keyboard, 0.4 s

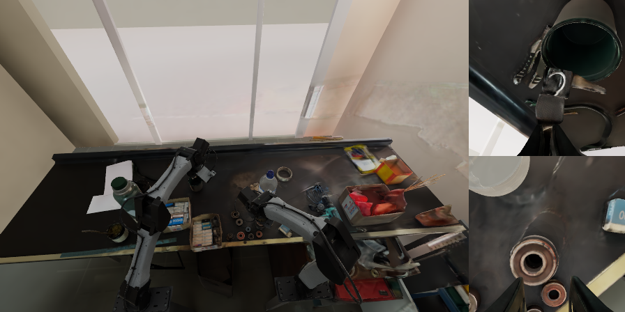R 131 802 359, 22 93 29, 81 -1 -59, 31. L -211 747 592, -22 87 44, -53 27 -80, 7. Camera 907, 0 74 68, 100 0 0

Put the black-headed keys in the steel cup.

L> f3 w1 x7
